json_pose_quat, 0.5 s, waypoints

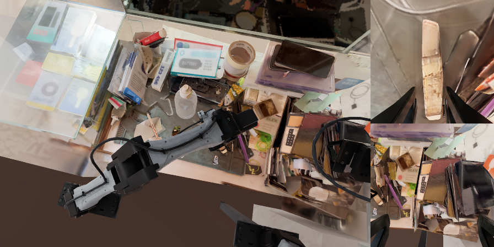R 277 -354 333, 50 -2 -87, 2 -100 3, 98. L 300 -91 29, 5 -6 -100, 62 -78 8, 34. Camera 151 0 776, 24 5 -97, 20 -98 0
{"right": {"position": [0.277, -0.354, 0.333], "rotation": [0.013, 0.966, 0.012, 0.259], "gripper": 0.098}, "left": {"position": [0.300, -0.091, 0.029], "rotation": [0.037, 0.943, 0.330, 0.012], "gripper": 0.034}}

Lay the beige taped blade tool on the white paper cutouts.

{"left": {"position": [0.299, -0.094, 0.024], "rotation": [0.041, 0.943, 0.330, 0.016]}}
